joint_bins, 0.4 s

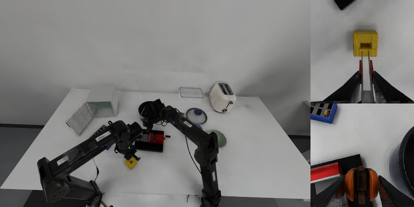R joints 38 119 110 -47 -16 -30, 393 59 122, 21 55 -81, 95 -32 3, 39. L joints -43 82 79 -85 -1 -6, 173 138 144, 0 1 -100, -61 -79 0, 17. Camera -80 8 824, 68 -1 -73, 3 -100 3

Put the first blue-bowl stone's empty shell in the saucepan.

122 131 129 153 138 152 98 128 128 128 128 128 128 39
